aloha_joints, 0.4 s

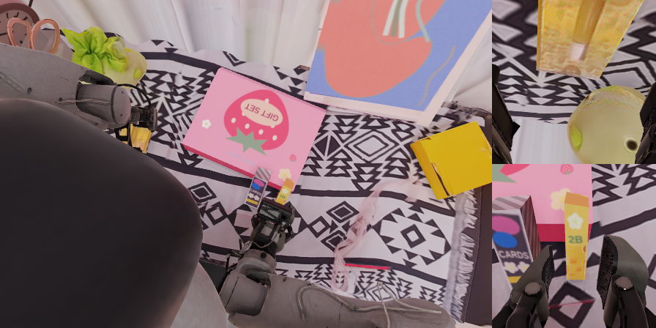R joints -22 -51 -46 -122 56 57 -88, 303 -127 112, 87 12 -48, 14 -99 0, 37. L joints -9 -31 47 -115 107 -48 -17, 305 318 76, 16 12 -98, -50 87 3, 104. Camera 182 -94 1009, 18 10 -98, 52 -86 1
[-0.155, -0.550, 0.825, -2.011, 1.863, -0.839, -0.299, 0.86, -0.375, -0.893, -0.795, -2.137, 0.982, 1.000, -1.529, 0.31]

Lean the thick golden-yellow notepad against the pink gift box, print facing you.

[-0.193, -0.619, 0.964, -2.021, 1.941, -0.751, -0.339, 0.86, -0.375, -0.893, -0.795, -2.137, 0.982, 1.000, -1.529, 0.31]
